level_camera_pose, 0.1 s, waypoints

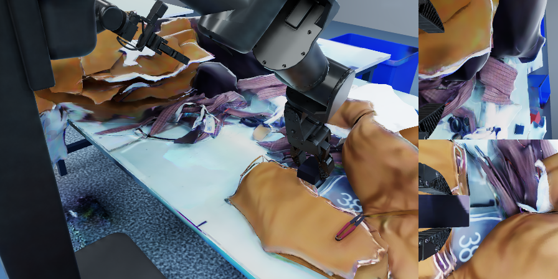R 260 537 768, 28 91 32, 71 3 -70, 51. L -96 443 1337, 69 59 43, 53 1 -85, 105. Camera 657, 0 51 86, 100 0 0
R565634442528591532571503430051 L476611584569559543553501415105

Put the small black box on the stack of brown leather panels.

R565635432525592529569504428010
